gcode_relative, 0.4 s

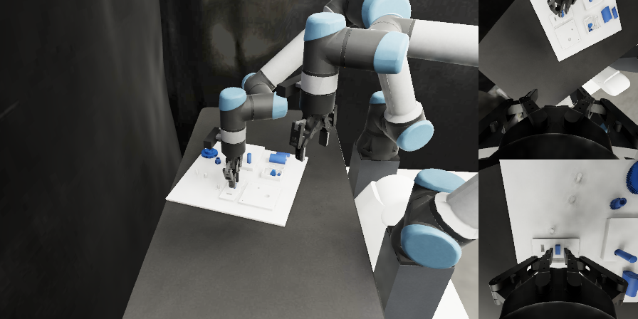R 523 37 45, -1 0 -100, -26 -97 1, 25. L 321 252 298, -2 0 -100, -66 -75 2, 85. Camera 441 1030 771, 5 -84 -55, -100 -7 0

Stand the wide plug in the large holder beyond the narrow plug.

T1 G91 G1 X-0.1 Y-0.4 Z0.5 A0.0 B0.0 C0.0 S25.1
